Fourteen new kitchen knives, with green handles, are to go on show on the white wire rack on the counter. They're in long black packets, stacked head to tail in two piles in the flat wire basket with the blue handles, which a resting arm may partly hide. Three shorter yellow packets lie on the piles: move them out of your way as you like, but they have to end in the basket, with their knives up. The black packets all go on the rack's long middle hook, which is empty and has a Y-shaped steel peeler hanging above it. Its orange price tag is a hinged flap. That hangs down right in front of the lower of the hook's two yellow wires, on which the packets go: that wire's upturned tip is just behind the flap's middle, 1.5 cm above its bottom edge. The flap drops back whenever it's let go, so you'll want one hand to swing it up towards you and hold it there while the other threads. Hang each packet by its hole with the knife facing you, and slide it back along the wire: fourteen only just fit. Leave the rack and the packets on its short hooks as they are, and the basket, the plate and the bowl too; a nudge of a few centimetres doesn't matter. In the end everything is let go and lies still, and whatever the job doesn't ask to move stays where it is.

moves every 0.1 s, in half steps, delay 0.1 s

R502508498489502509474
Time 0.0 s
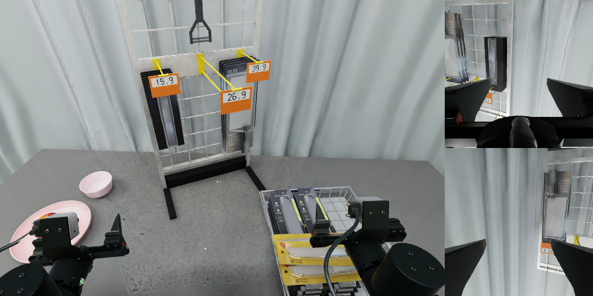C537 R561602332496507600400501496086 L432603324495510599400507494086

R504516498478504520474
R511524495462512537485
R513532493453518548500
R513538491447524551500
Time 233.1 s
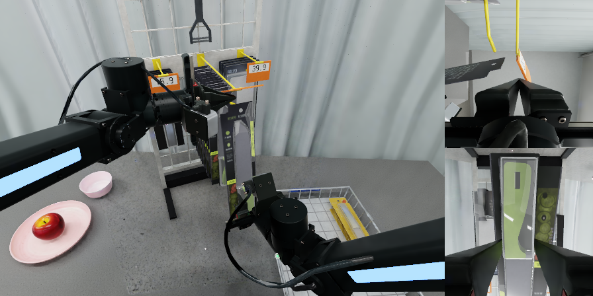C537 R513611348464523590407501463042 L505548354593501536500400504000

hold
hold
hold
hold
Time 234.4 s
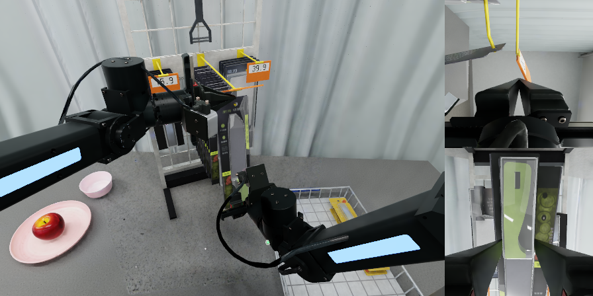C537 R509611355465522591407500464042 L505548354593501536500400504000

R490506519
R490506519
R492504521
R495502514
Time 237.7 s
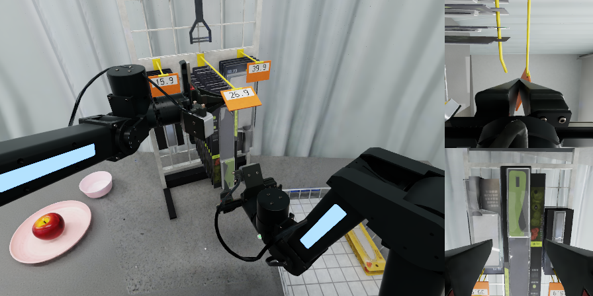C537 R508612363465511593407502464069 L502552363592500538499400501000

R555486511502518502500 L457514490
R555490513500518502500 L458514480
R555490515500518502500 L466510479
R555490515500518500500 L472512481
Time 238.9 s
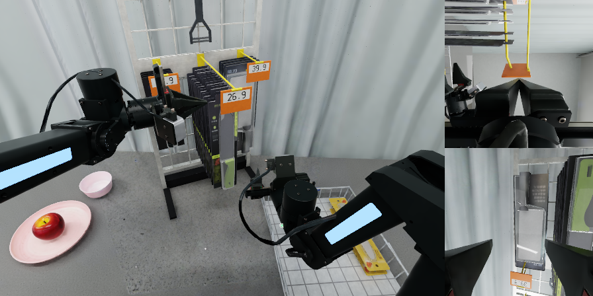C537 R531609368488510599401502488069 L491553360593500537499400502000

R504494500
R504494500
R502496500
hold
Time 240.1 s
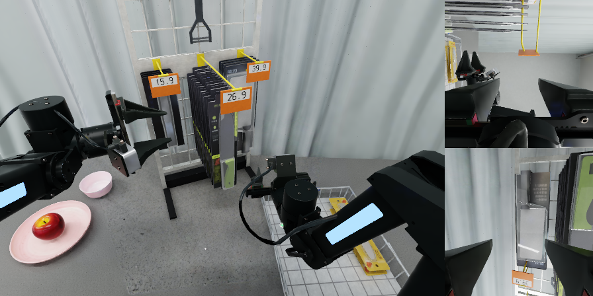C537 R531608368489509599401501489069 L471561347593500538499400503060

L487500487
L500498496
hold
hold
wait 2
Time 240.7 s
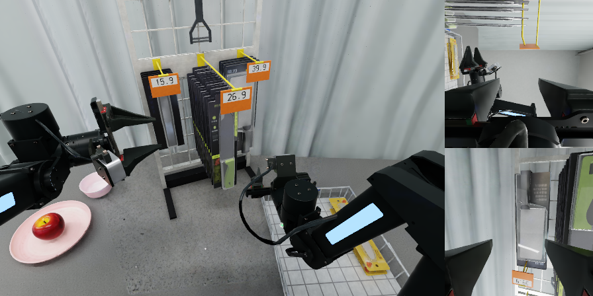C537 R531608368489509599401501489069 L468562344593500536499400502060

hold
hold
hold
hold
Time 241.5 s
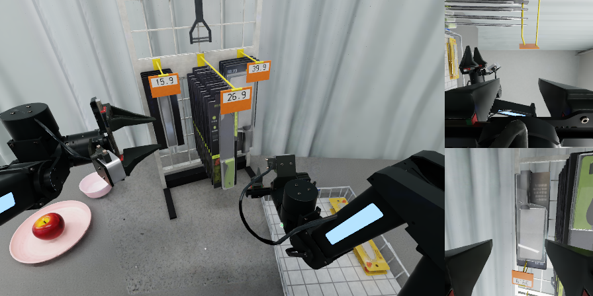C537 R531608368489509599401501489069 L468561344593499536499400502060

done
